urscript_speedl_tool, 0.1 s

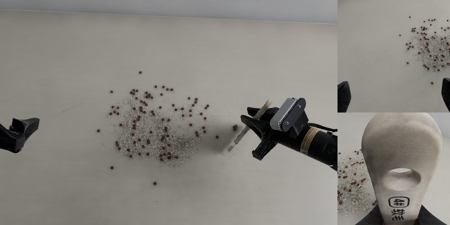R 182 685 329, -71 39 59, 64 0 77, 19. L -287 535 260, 26 75 61, 92 0 -39, 98. Camera 835, 0 90 44, 100 0 0

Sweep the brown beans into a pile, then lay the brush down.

speedl(in_tool([0.000, 0.000, 0.000, 0.00, 0.00, 0.00]), a=5) # right
rq_move(255) # right
speedl(in_tool([0.001, -0.003, 0.002, 0.00, 0.00, 0.00]), a=5) # left
rq_move(2) # left
